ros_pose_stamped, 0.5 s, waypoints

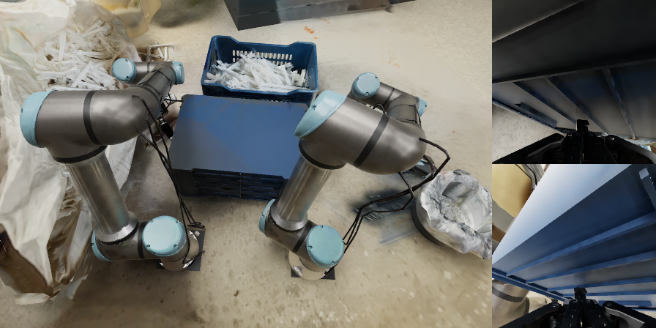R 336 -223 175, -63 57 -52, 71 15 -69, 0. L 363 287 157, -69 -54 -49, -49 -16 86, 0. Camera -191 6 1010, 49 1 -87, 6 -100 2
right_pose: {position: {x: 0.3358, y: -0.2225, z: 0.1751}, orientation: {x: -0.649, y: -0.584, z: 0.048, w: 0.486}}
right_gripper: {position: 0.0000}
left_pose: {position: {x: 0.3629, y: 0.2870, z: 0.1571}, orientation: {x: 0.740, y: -0.444, z: -0.181, w: 0.472}}
left_gripper: {position: 0.0000}

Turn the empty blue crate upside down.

right_pose: {position: {x: 0.3403, y: -0.2205, z: 0.1691}, orientation: {x: -0.648, y: -0.581, z: 0.049, w: 0.491}}
left_pose: {position: {x: 0.3673, y: 0.2842, z: 0.1525}, orientation: {x: 0.739, y: -0.438, z: -0.182, w: 0.477}}
